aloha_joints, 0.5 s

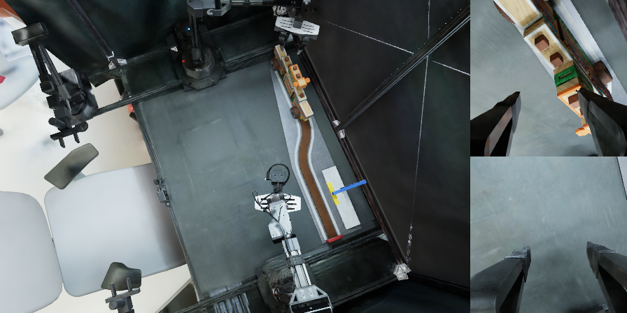R joints -9 -12 36 -10 59 20, 70 -184 114, 17 10 -98, 91 -40 12, 46. L joints 74 3 3 -14 88 -70, 322 315 195, -13 -22 -97, 82 -58 2, 48. Camera -107 -197 1349, 8 18 -98, 93 -37 1
[1.299, 0.054, 0.052, -0.247, 1.527, -1.229, 0.77, -0.154, -0.218, 0.625, -0.166, 1.030, 0.344, 0.74]

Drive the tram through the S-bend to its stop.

[1.753, -0.028, 0.359, -0.493, 1.375, -1.272, 0.79, 0.238, -0.492, 1.016, -1.030, 1.179, 1.431, 0.75]
